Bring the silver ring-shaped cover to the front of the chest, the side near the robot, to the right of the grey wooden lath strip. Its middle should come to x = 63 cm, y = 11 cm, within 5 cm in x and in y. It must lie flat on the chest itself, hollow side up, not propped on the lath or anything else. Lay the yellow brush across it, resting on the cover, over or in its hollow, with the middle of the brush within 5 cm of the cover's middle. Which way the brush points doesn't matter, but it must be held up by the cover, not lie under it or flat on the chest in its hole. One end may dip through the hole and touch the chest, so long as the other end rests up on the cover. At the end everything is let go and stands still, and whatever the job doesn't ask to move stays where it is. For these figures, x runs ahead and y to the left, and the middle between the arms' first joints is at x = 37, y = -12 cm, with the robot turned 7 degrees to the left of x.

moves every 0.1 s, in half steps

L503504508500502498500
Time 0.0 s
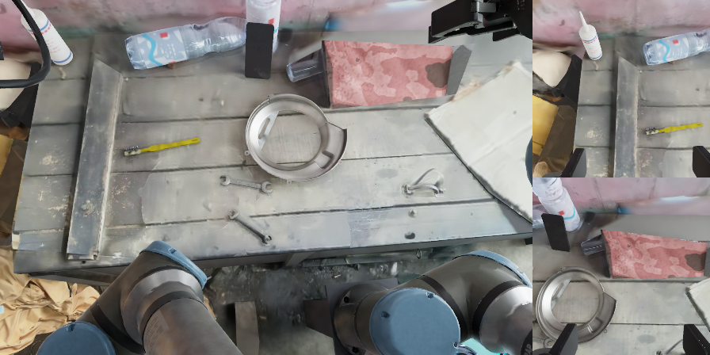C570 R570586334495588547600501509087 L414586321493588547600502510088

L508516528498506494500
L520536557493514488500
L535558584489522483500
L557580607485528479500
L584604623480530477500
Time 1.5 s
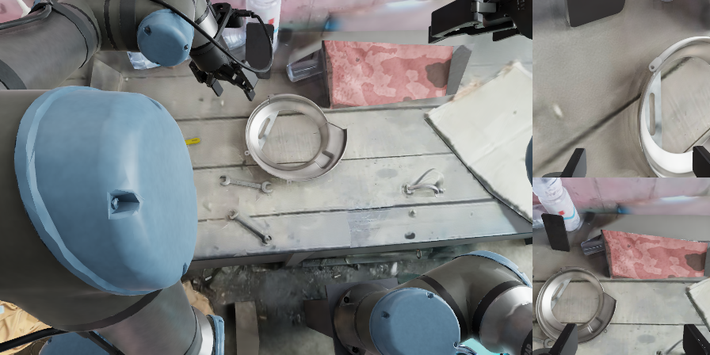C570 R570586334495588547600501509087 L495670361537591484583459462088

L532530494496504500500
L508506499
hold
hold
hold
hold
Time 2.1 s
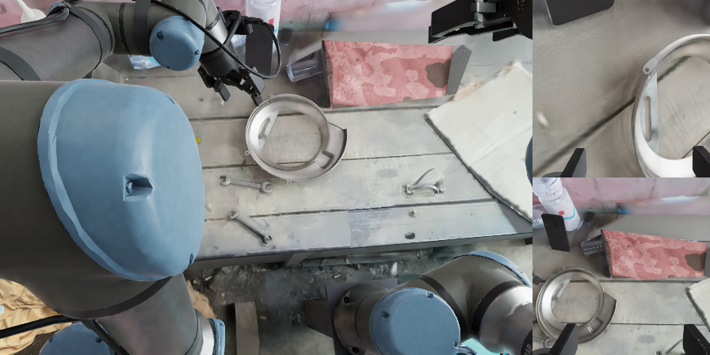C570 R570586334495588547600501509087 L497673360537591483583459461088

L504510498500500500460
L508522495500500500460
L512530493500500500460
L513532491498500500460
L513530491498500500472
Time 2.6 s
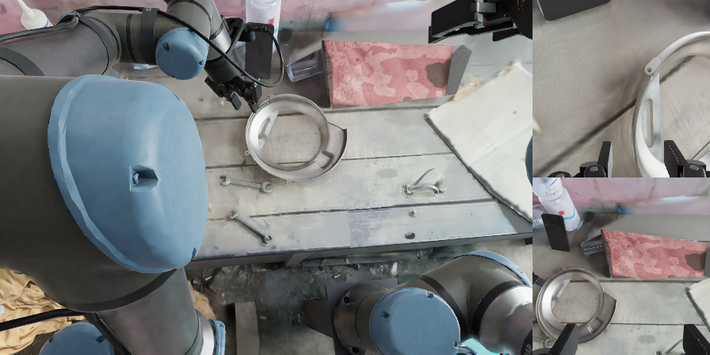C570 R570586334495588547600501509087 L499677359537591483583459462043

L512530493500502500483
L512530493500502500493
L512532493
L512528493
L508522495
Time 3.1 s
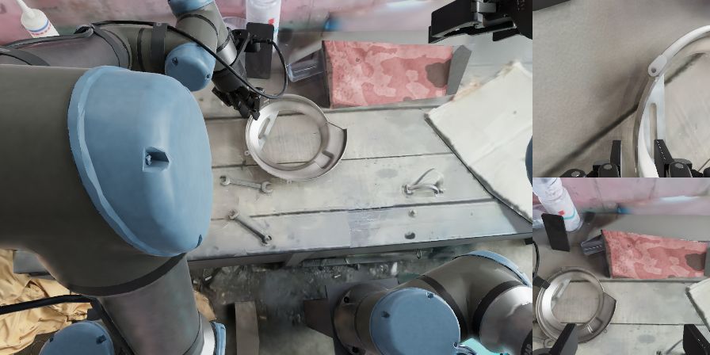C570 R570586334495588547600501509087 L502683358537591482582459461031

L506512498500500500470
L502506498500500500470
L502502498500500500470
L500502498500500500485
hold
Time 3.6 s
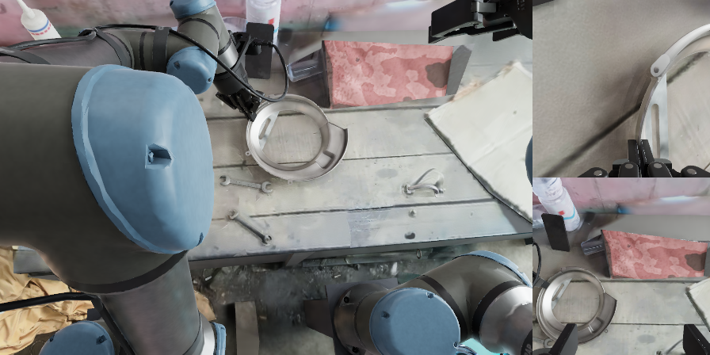C570 R570586334495588547600501509087 L502684358537591482583459461005

hold
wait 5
L500482500
L500464500
L473438486
L448426469
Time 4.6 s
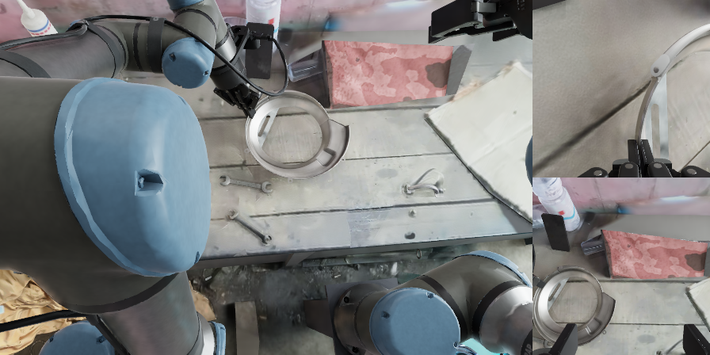C570 R570586334495588547600501509087 L500677356537591482582459461005

L452448473
L481480489
hold
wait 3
L478500497
L419500487500500502496
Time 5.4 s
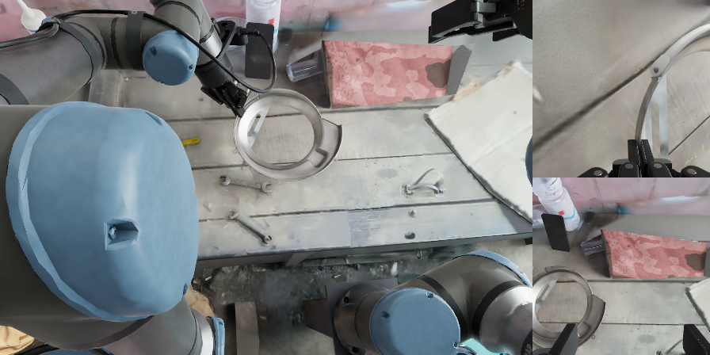C570 R570586334495588547600501509087 L493673353537591482583459461005

L341502464
L281504434502498504496
L259506397
L269508367500500502496
L300512349498502498496
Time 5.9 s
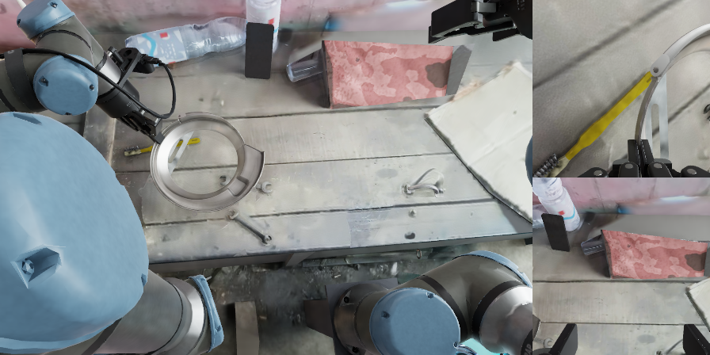C570 R570586334495588547600501509087 L445675332535592483583461461005

L346512350
L393512371498500496496
L440506416
L475504462
L495500490
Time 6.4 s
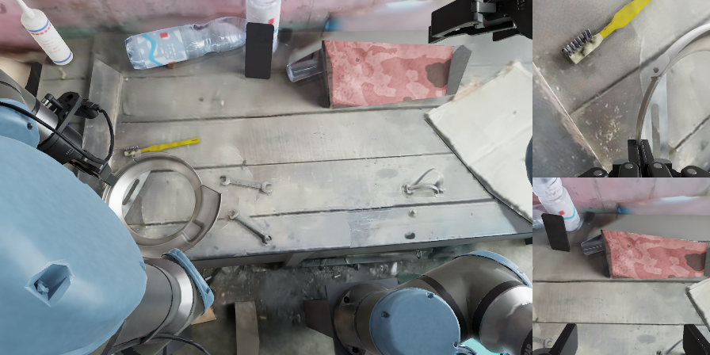C570 R570586334495588547600501509087 L426677311537591482583459461005

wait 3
L500506500
L502512500
L502516500500502498496
L502514500
L502512500
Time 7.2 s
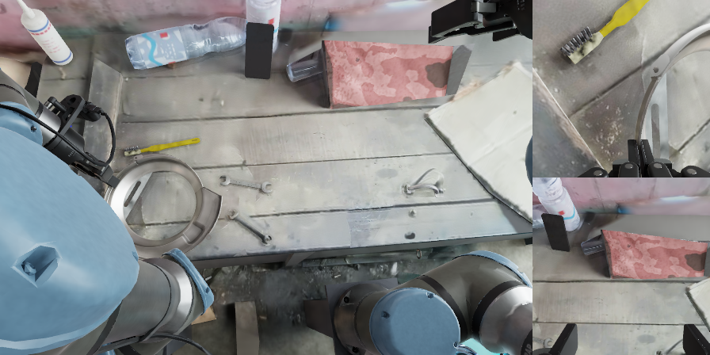C570 R570586334495588547600501509087 L426679311537591481582458460005

L500510500
L502510500
L500510500
L502510500
L502508500
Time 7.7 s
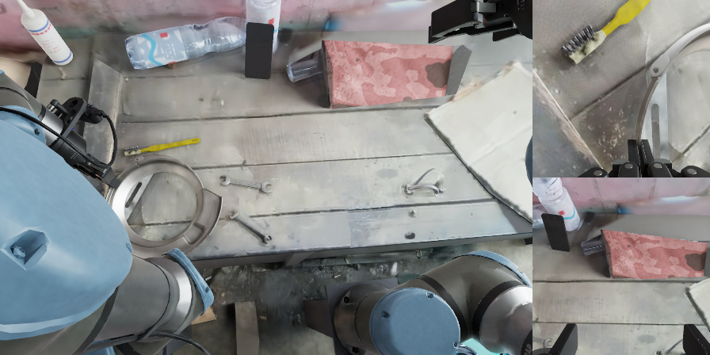C570 R570586334495588547600501509087 L426681311537591481582458460005

L502506500
L502506500
L502506500
L502506500
L500506500
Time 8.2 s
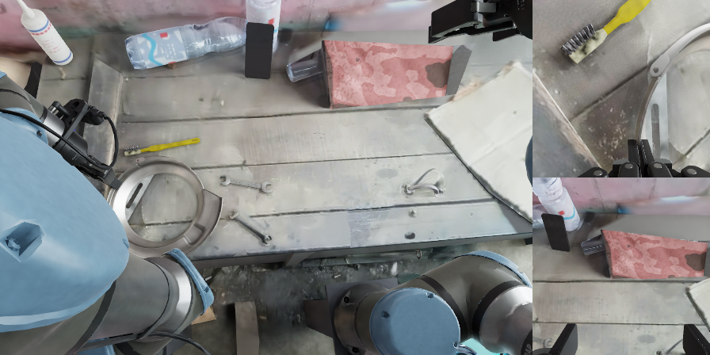C570 R570586334495588547600501509087 L426682311537591481582458460005

L500506500
L500506500
L502506500
L502508500
L502508502
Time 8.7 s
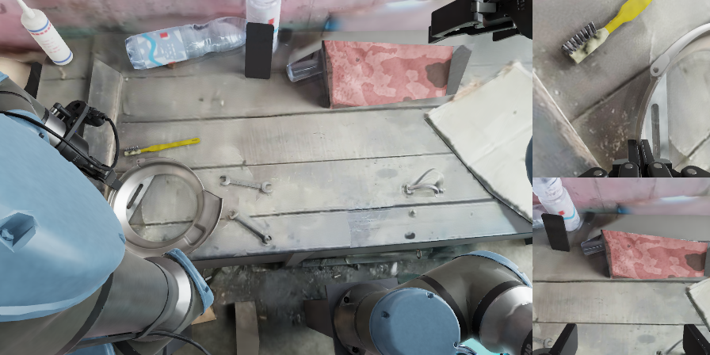C570 R570586334495588547600501509087 L426683311537591481582458460005

L500506502
hold
hold
hold
hold
L500502500500500500518
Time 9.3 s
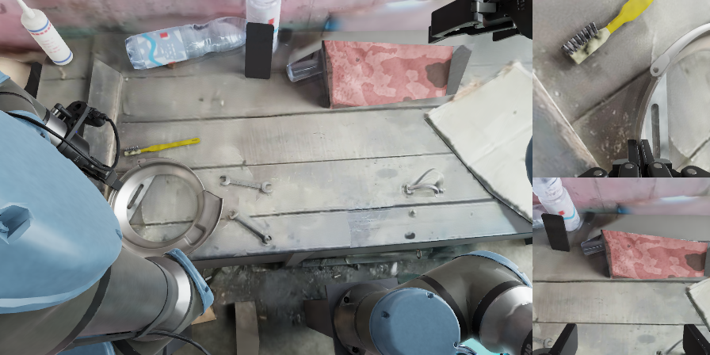C570 R570586334495588547600501509087 L426684311537591481582458461005

L500502502500500500518
L490474507500500500518
L479446511500500500507
L481408509
L490392503
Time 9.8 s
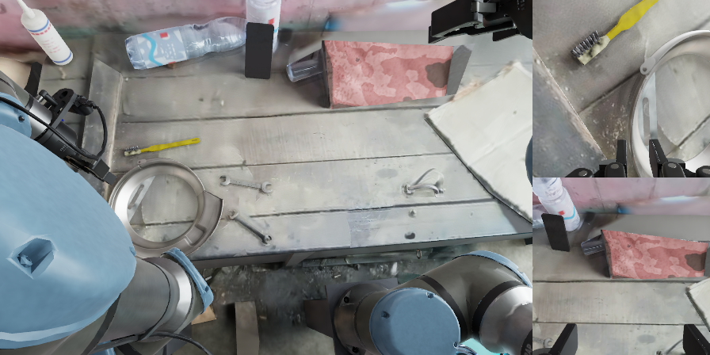C570 R570586334495588547600501509087 L424673313538591481582458461023

L498422500
L498468500
hold
hold
L502504506502508502500
L512514525511526509500
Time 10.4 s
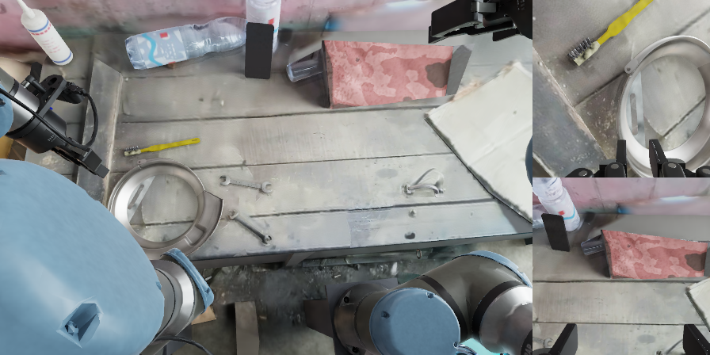C570 R570586334495588547600501509087 L424667314536591482581460457023

L529528552519552517500
L549536575528572524500
L568536590532584526500
L584528591534586526500
L592520584532582524500
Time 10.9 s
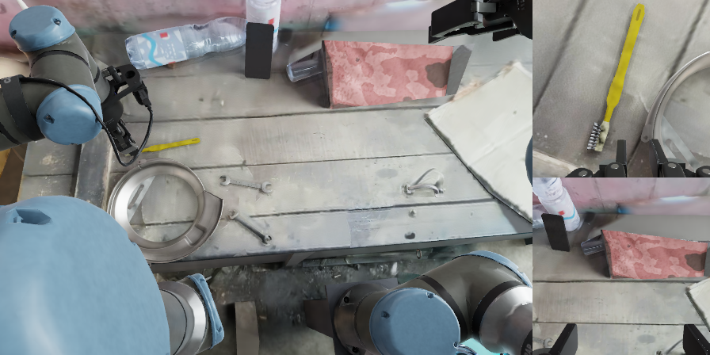C570 R570586334495588547600501509087 L437673332509599491546488412023

L584512565525566520500
L559506540517544513500
L527502516506518506500
L506502504
hold
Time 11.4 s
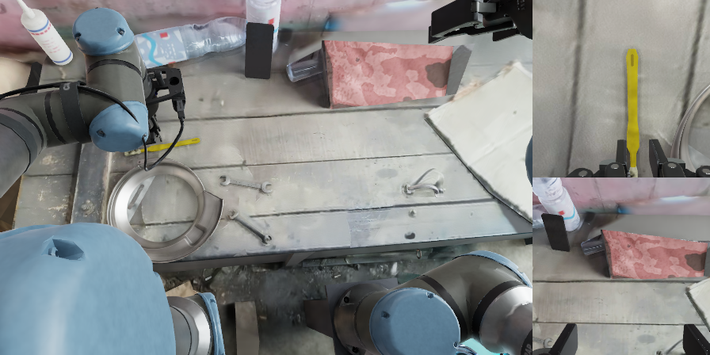C570 R570586334495588547600501509087 L447675339500600500523499403023

hold
hold
hold
L506508502500500500516
L514518503500500500516
L520526505500500500516
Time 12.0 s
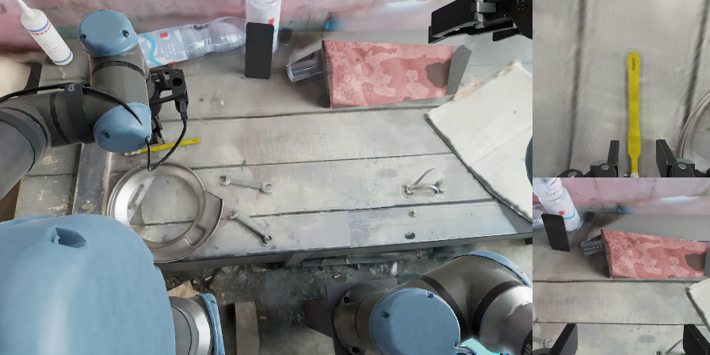C570 R570586334495588547600501509087 L448676340500600500523500403036

L520528503
L520526503
L520526503
L520526503
L514520501
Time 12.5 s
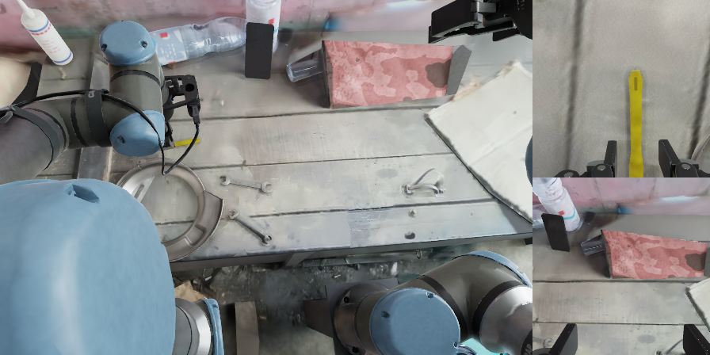C570 R570586334495588547600501509087 L453682341500600500523500403039

L510522499
L508526499
L510532501
L508528501
L506524500
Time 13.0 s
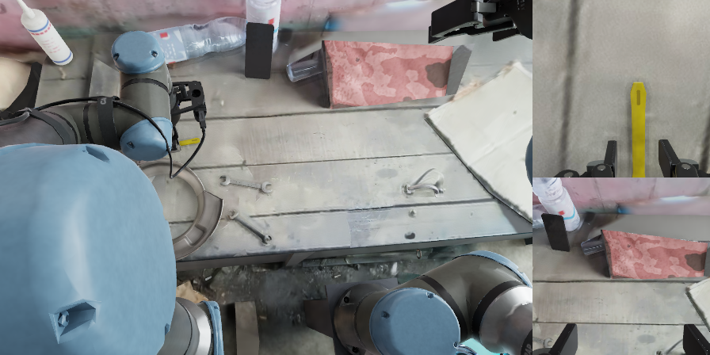C570 R570586334495588547600501509087 L455688341500600500523500403039

L502520498
L500512498500502500462
L500506498500502500462
L500502498500500500463
L500500498500500500477
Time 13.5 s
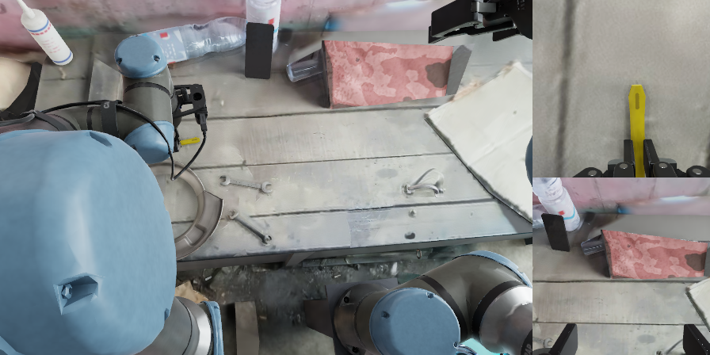C570 R570586334495588547600501509087 L455690341500600500523500403012

L500500498500500500489
L500500498500500500489
L500500498500500500489
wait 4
L500482498
L500464498
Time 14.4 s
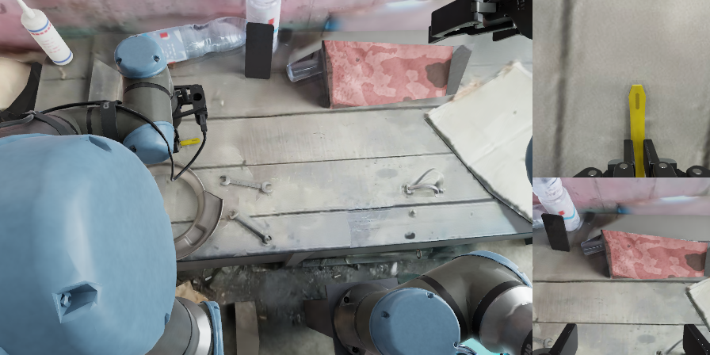C570 R570586334495588547600501509087 L455688341500600500523500403012

L502438470
L504426442
L506420413
L508420407
L506450439
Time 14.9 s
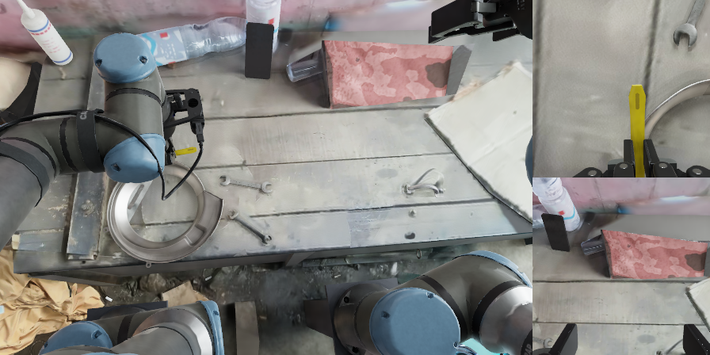C570 R570586334495588547600501509087 L457672326500600500523500403012

L502478476
hold
hold
hold
L503510458492500499490
L510532375478500495490
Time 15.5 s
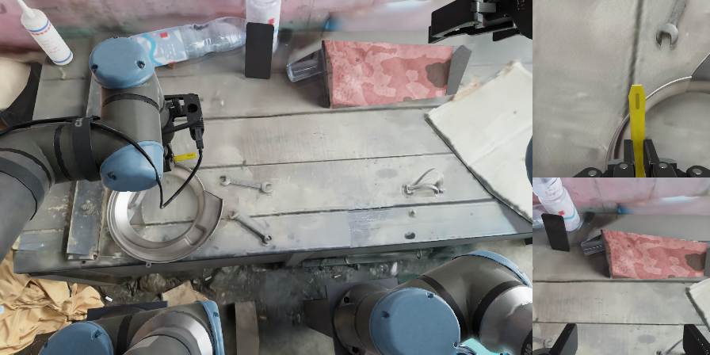C570 R570586334495588547600501509087 L457672319501600497523496403012

L516540343472498494490
L512524399482498495490
L504506472494500498490
hold
hold
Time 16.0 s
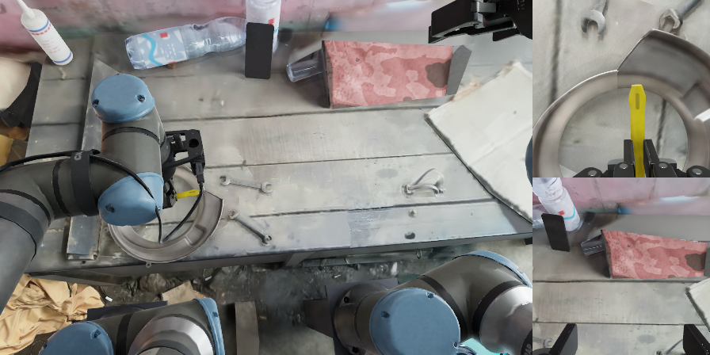C570 R570586334495588547600501509087 L459676303503599486523486404012

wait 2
L502506500
L502512500
L502516498
L502514498
L502510498
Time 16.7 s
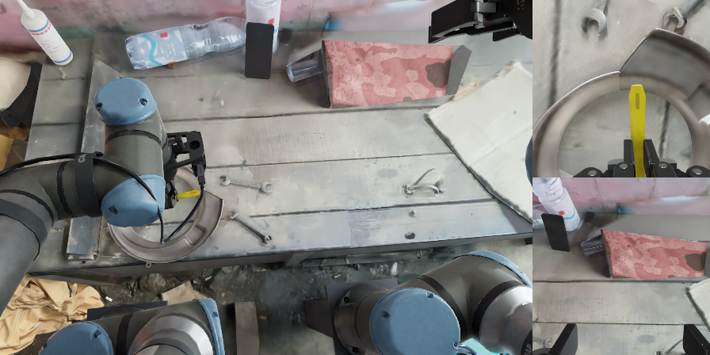C570 R570586334495588547600501509087 L459678303503599486522486404012

L502510498
L502512498
L502512498
L500510498
L500508498
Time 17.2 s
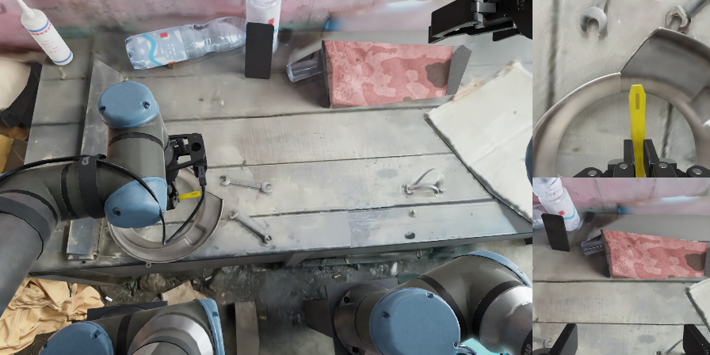C570 R570586334495588547600501509087 L459680303503599486523486404012

L500508498
L500508498
L500508498
L500508498
L500508498
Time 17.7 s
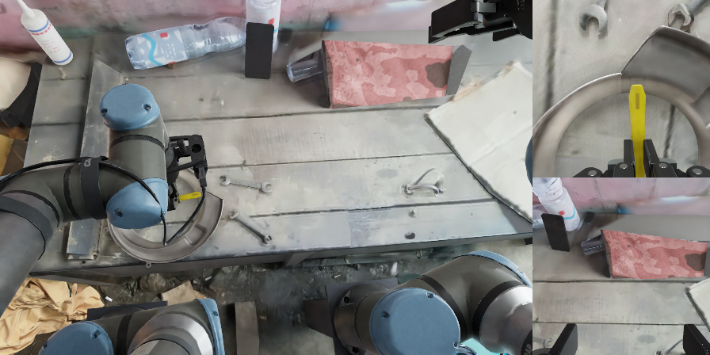C570 R570586334495588547600501509087 L459682303503599486523486404012

L500506498
L500506498
L500506498
L500508498
L500508498
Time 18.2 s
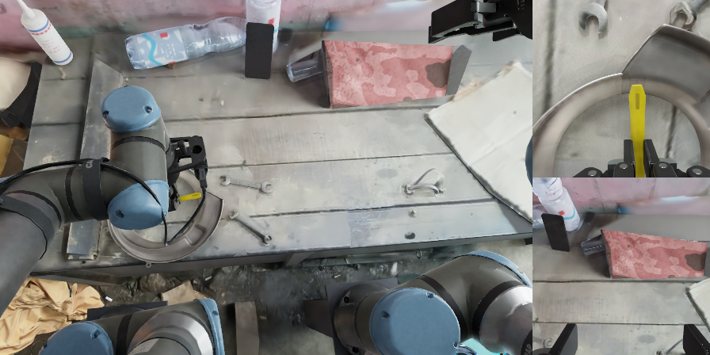C570 R570586334495588547600501509087 L459683303503599486523486404012

L500508498
L500506498
hold
hold
hold
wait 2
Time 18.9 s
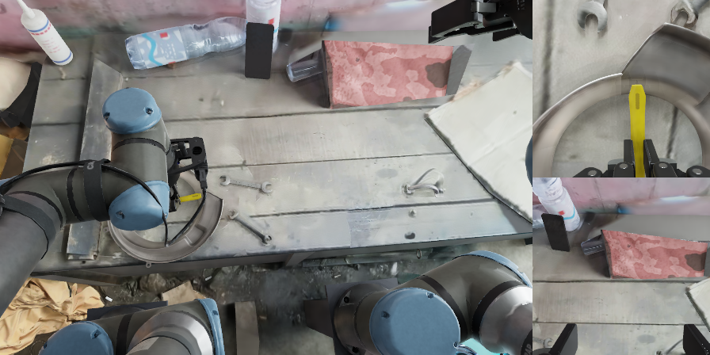C570 R570586334495588547600501509087 L459684303503599486523486404012

L500502498500500498521
L500502496500500498521
L500472502500500498521
L499440508500500500512
L499402510
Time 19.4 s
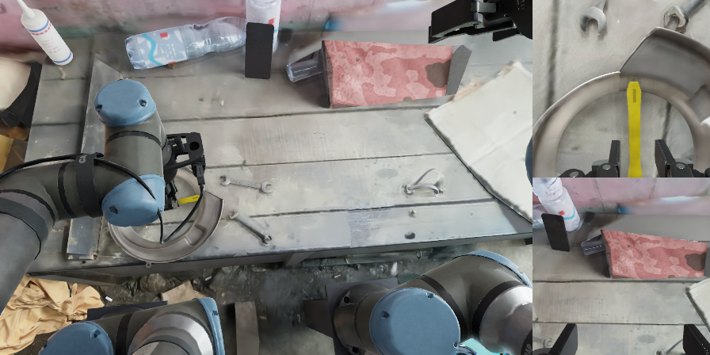C570 R570586334495588547600501509087 L459677303504599486522485404032

L500388504
L500376502
L500376502
L500422502
L500468500
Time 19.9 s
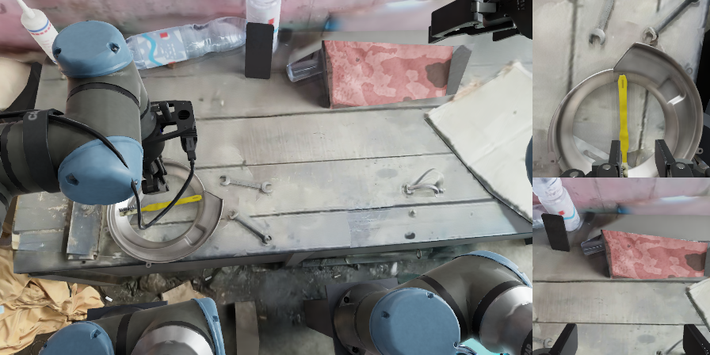C570 R570586334495588547600501509087 L459654304504599486522486404032

hold
hold
hold
hold
hold
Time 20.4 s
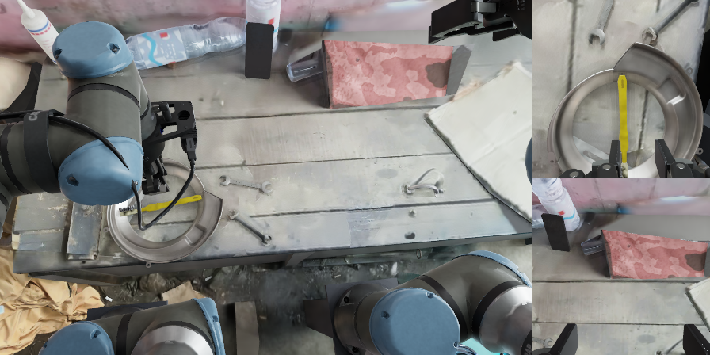C570 R570586334495588547600501509087 L459654304504599486522486404032

hold
hold
hold
hold
hold
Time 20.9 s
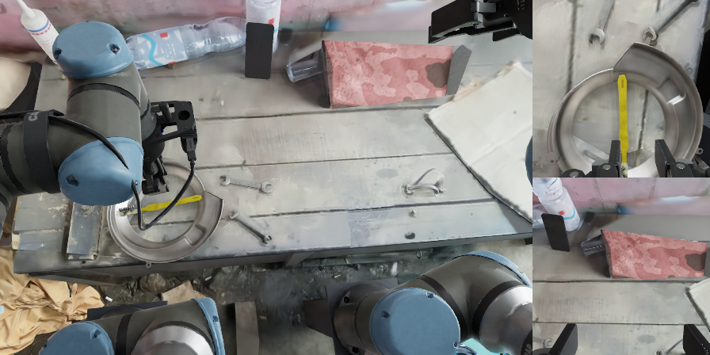C570 R570586334495588547600501509087 L459654303504599486522486404032

hold
hold
hold
hold
hold
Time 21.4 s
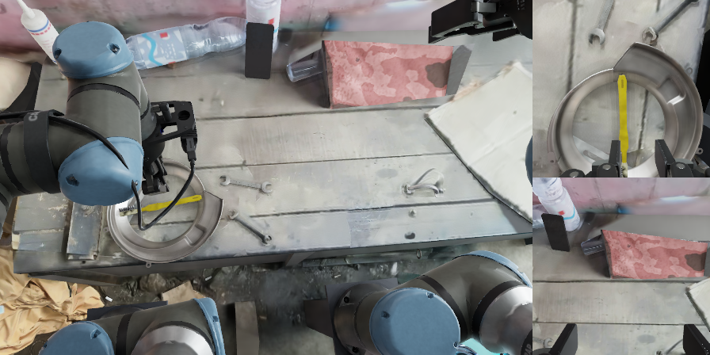C570 R570586334495588547600501509087 L459654303504599486522486404032

done
